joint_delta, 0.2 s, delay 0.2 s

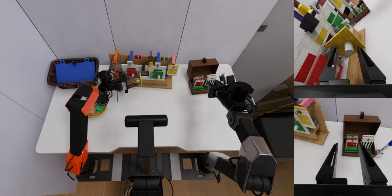R joints -6 70 -48 -2 15 -5, 327 -323 237, 92 15 -36, 16 -99 0, 37. L joints -18 126 -57 -66 -59 50, 422 48 124, 25 -97 -6, -68 -13 -72, 35. Camera -113 -1 855, 50 -1 -87, -1 -100 0

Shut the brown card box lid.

R484783171689487468499 L554447576487468496501
